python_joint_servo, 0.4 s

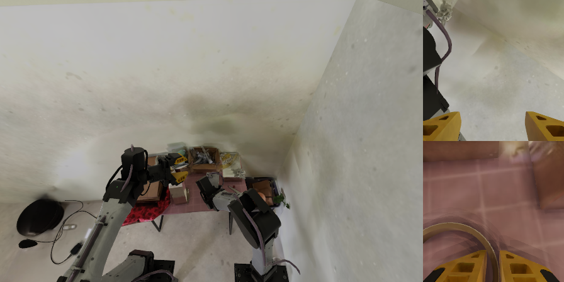R joints 38 107 52 -1 27 29, 367 -32 15, 67 -4 -74, -1 -100 5, 9. L joints -5 63 64 -29 51 -94, 292 78 328, 50 -82 -30, 53 1 85, 50. Camera -78 -51 879, 67 4 -74, 4 -100 -2
right.servo_j([0.670, 1.859, 0.905, -0.025, 0.471, 0.513])
right.gripper.move(0.009)
left.servo_j([-0.079, 1.104, 1.112, -0.503, 0.887, -1.649])
left.gripper.move(0.050)

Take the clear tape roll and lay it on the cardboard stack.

right.servo_j([0.643, 1.545, 1.035, -0.313, 0.341, 0.694])
right.gripper.move(0.003)
left.gripper.move(0.049)
